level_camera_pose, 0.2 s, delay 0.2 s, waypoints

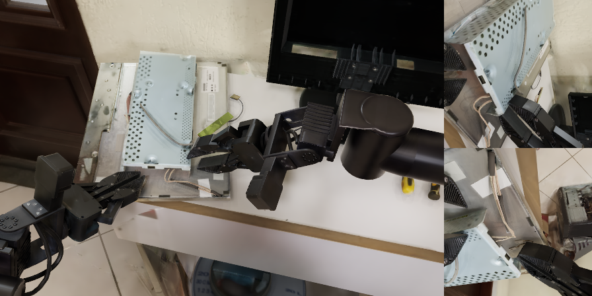R -46 669 441, -77 60 22, -56 -80 21, 29. L -162 673 391, 57 45 68, 77 0 -64, 8. Camera 707, 0 82 57, 100 0 0
R489667360423560522444420521029 L459668348557545568577500436008

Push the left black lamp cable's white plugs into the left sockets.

R489669359423561521443421522028 L459669347555545570579500438010
